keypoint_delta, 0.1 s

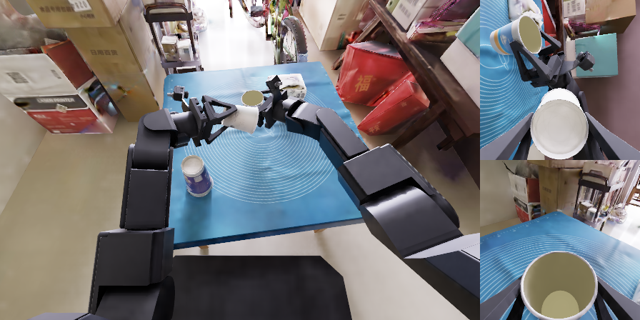R 40 471 480, -74 26 62, 62 -8 78, 66. L -27 387 346, 85 24 47, 28 -96 -3, 54. Base. Camera 588, 0 86 50, 100 0 0

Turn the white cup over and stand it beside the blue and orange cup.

R490516497500482507497491499 L499501507496482503513477501 B500500500
